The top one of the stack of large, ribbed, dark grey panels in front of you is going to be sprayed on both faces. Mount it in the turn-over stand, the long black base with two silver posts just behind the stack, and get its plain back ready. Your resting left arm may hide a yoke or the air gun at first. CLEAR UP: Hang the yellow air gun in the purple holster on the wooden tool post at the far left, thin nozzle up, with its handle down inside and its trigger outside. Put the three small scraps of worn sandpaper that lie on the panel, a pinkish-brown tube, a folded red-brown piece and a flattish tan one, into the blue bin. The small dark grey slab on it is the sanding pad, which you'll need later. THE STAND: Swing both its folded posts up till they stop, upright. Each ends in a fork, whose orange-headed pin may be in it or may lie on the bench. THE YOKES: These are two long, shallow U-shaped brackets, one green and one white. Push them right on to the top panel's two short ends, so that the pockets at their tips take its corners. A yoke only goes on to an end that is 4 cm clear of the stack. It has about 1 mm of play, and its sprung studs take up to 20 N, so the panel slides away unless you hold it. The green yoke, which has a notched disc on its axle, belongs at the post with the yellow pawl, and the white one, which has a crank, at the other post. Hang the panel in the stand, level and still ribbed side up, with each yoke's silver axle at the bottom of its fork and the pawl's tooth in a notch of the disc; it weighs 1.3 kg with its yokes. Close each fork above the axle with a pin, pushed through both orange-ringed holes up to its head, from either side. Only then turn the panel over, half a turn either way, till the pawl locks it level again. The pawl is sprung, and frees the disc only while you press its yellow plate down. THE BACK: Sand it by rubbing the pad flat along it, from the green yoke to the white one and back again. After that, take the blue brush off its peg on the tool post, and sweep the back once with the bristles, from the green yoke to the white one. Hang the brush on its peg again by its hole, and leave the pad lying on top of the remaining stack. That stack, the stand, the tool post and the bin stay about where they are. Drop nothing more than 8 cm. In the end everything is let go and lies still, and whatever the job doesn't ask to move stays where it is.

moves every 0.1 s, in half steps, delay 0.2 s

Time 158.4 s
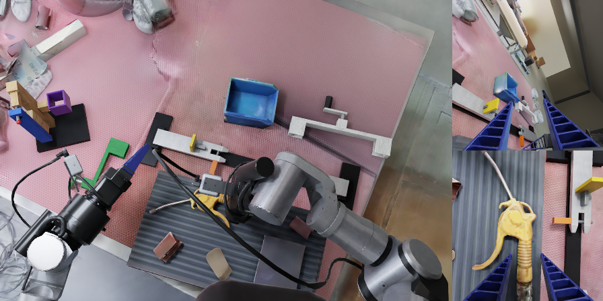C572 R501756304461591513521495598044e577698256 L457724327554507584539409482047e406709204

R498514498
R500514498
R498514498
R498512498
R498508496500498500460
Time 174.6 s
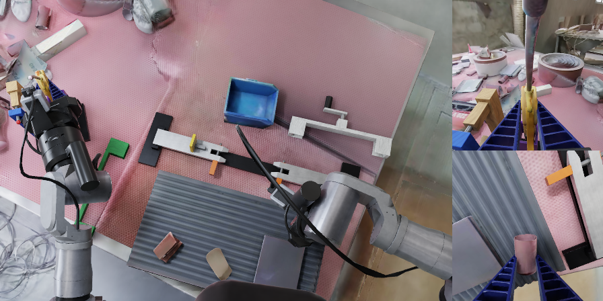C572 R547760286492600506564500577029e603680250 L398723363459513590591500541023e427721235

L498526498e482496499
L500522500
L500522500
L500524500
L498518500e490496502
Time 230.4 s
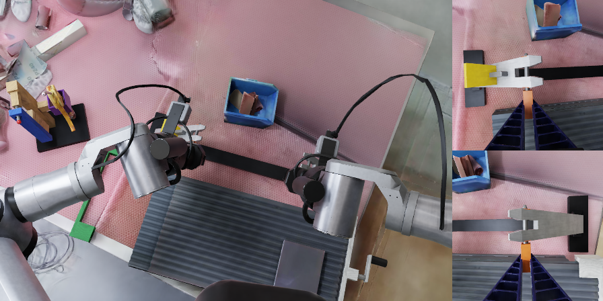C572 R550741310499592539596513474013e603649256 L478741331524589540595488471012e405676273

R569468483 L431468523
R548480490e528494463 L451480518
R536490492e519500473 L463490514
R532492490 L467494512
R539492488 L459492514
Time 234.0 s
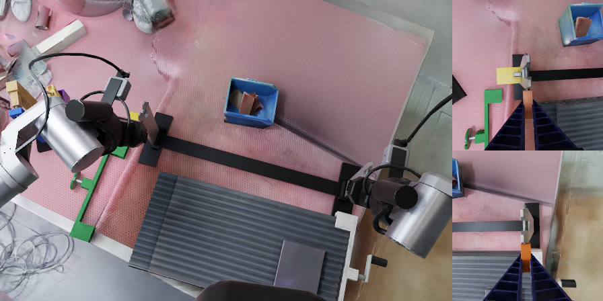C572 R576732301500592539595512473013e618641232 L451732338523588541595488472012e392665264

R496498490 L497500488
R496498490 L497500488
R496498492 L500500490
R496498492 L498500490
R496498492 L498500490
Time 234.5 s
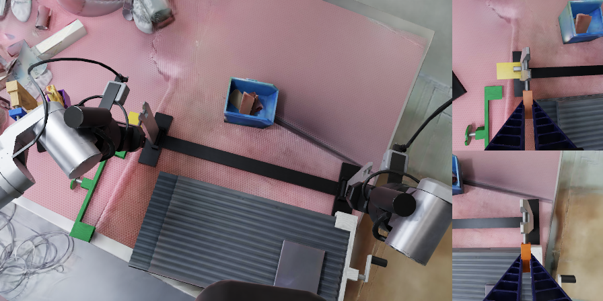C572 R575732298500592539595512473013e618640231 L450732336523588541595488472012e391664262

R496498492 L497500488
R496498494 L500500490
R496498492 L500500490
R496498490 L497498488
R496498490 L497498488
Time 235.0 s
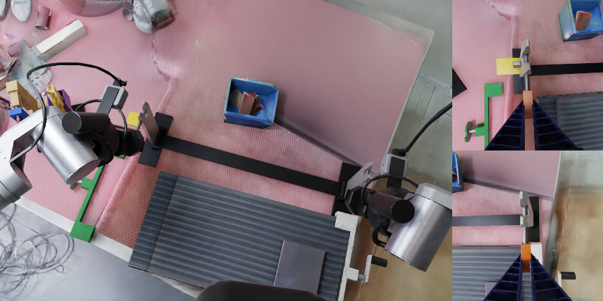C572 R575732296500592539595512473013e619640230 L450732334523588541595488472012e389663260

R496498494 L500500492
R496498494 L500500492
R496498492 L498500490
R496498490 L497498488
R496498492 L498498490
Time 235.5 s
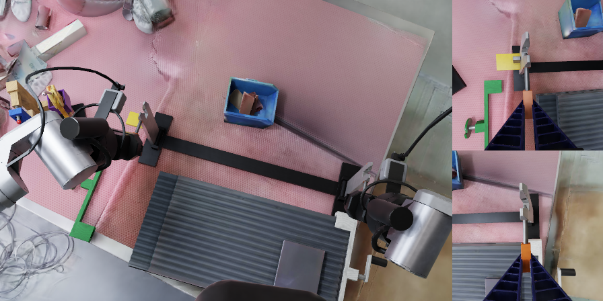C572 R574732294500592539595512473013e619640229 L449732331523588541595488472012e388662259

R496498498500500500518 L500500494500500500518
R498498500500500500519 L502500498500500500518
R496498502500500502514 L502498500500500500514
R494498502 L504498500
R496498504 L504498500
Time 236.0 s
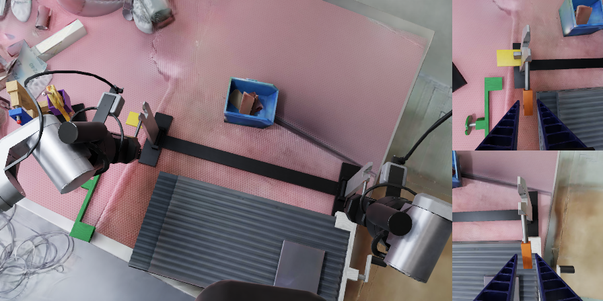C572 R574733293500592538595512472030e619639229 L448733330522589540595489472029e388661258

R496498504 L504498500
R496498504 L504498500
R496498502 L504498500
R496498502 L504498500
R496498502 L504498502
R496498502
R496498502
R496498502
R496498502
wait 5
R502484500 L496486492
R504468500 L493472486
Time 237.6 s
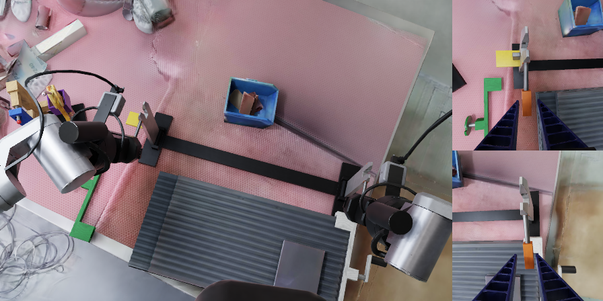C572 R574732293499592539595512472030e619639228 L449732330523589540595488472029e387660257

R510460492502512498500 L481464481500490500500
R509460482500522498500 L471464473500478500500
R505482476498528498506 L467488478500470502506
R503502476498534498506 L469512485498468504506
R499514470496536500507 L469522487498466504507
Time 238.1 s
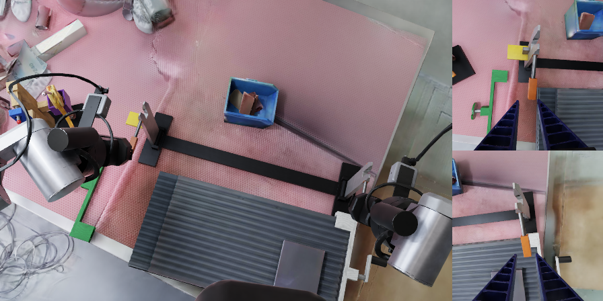C572 R575725290506592538590512458032e619637227 L443726326516588544598488487032e385654254

R501516470496536498500 L471522489498464504500
R502516468496534498505 L471524487498464504505
R500516468496534498500 L471524489498466502500
R503516470496536498506 L471524487498466502505
R500516468496534498500 L469524487498464504500
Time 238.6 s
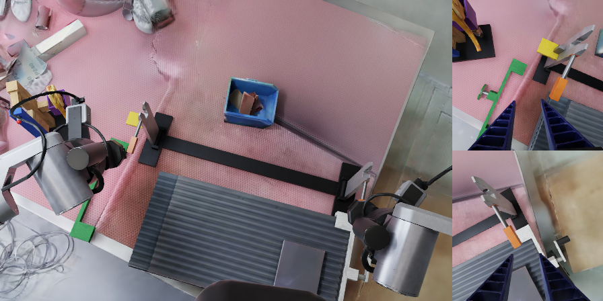C572 R576729282519593530567509427042e617639233 L433732324496589545597492525041e386657255

R502516468496534498506 L471524487498464504506
R502518468496536498500e495526520 L472522491498464502500
R502518468496536498505e497528518 L470522491498464502506
R500516468496536500500 L470522491498464504500e510536510
R500516468496536500500 L470522491498464504500e512536509
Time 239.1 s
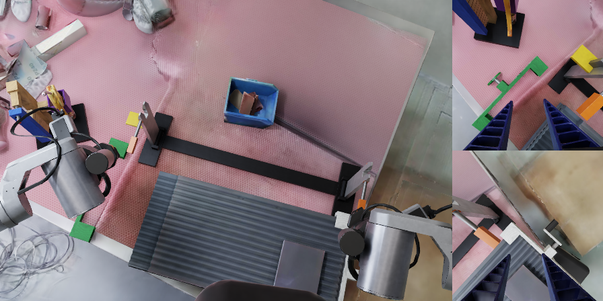C572 R576732275528594520541507409049e615642238 L426737321480590540584495554049e387663257

R502516468496536498500 L470522491500462502500
R502518468494536498500 L468522492500462502500
R502518468494536498500 L467524490498464502500
R504516468496536498500 L468522492498464504500
R502518468496536498500 L468522492498462504500
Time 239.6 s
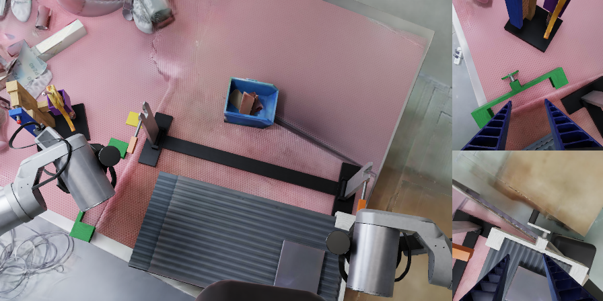C572 R576736267533594506508504400051e614647242 L418743319466589530561497579051e390670260

R502526468496536498500 L468530492498462504500e515508515
R502532468496538500500 L468536492498462504500e513506515
R503538478496524500500 L482540495498478502500
R504538490496508500500 L492540496498492500500
R502534492498504498500 L496534498
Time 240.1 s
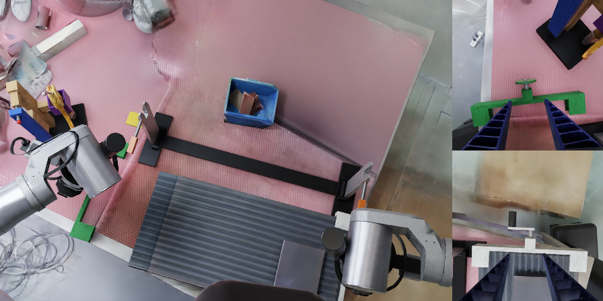C572 R576743260533594494478501403051e613651244 L410751317456588516534500594051e394674262

R502528494 L496528498500496500500
R502522494498502500500 L498522498
R504518496 L498520496e502494506
R504516496500502500500 L498516498e502490506
R502514496 L496510500500498500500
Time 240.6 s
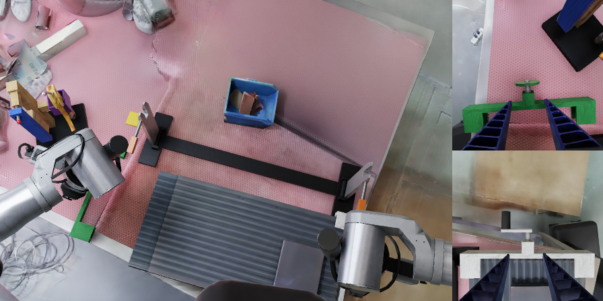C572 R576750260533594492475501403051e613655245 L410758317456588515532500595051e395677263

R502512496 L498510500
R502512496498502500500 L500512498
R502512496 L498512498500498500500
R502508496 L498508498
R502504496 L498504498
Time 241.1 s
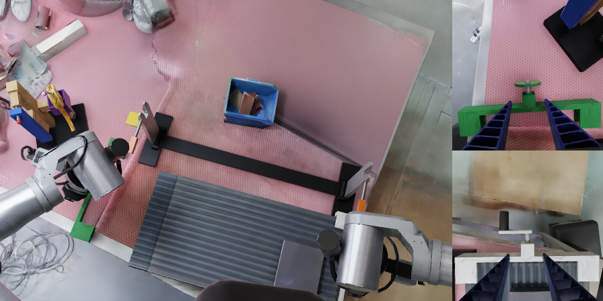C572 R576752259533594491474500403051e612657245 L409761317455588515531500595051e395677263

hold
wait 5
R498510500500502500500 L502508502
R494518500 L504516504
R496528500 L506530502
R500534500 L502534500
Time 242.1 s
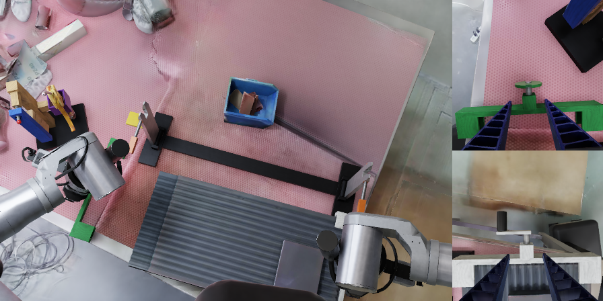C572 R576755259533594491474500404051e612659246 L410763317455588515531499595051e396678263

R502528498 L500528498
R500522498 L500522498
R500518500 L502520500
R502516500 L500518498
R502514500 L500514500
